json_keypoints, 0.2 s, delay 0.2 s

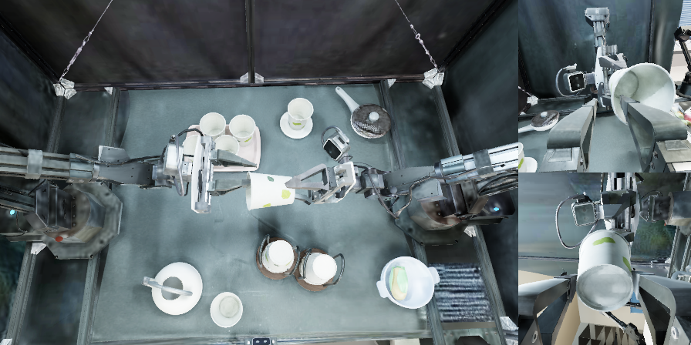R -7 -56 276, -1 99 17, -3 17 -99, 49. L 24 12 280, -7 -99 15, -100 7 -2, 25. Camera -175 9 838, 34 -2 -94, -4 -100 1
{"right": {"points": [-5.7, -173.9, 256.2, -5.8, -61.3, 310.1, -7.6, -49.9, 242.1]}, "left": {"points": [32.9, 130.3, 261.7, 1.9, 13.6, 279.8, 46.6, 10.5, 280.5]}}

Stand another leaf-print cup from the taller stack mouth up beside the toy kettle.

{"right": {"points": [-2.7, -173.7, 255.8, -1.8, -60.6, 307.2, -2.9, -50.0, 243.6]}, "left": {"points": [31.3, 128.5, 265.5, -1.2, 12.3, 284.9, 44.4, 8.7, 285.7]}}
